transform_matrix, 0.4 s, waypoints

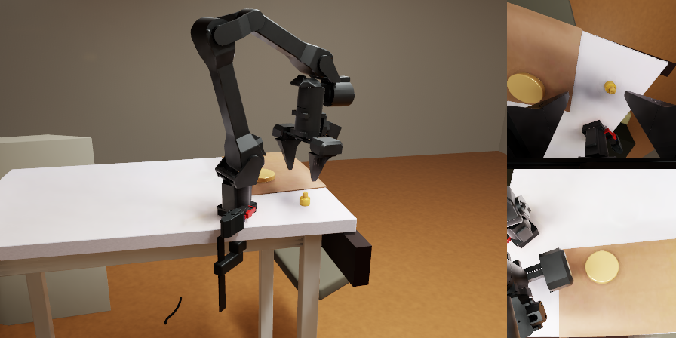R 155 -70 69, -9 4 -100, -42 -91 0, 86. Camera -785 -574 447, 78 53 -33, 56 -83 0
matrix: 0.905 -0.416 -0.089 0.155 -0.414 -0.909 0.040 -0.070 -0.098 0.000 -0.995 0.069; gripper: 0.086

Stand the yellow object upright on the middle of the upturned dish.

matrix: 0.803 -0.596 0.023 0.128 -0.596 -0.803 -0.016 -0.095 0.028 0.000 -1.000 0.062
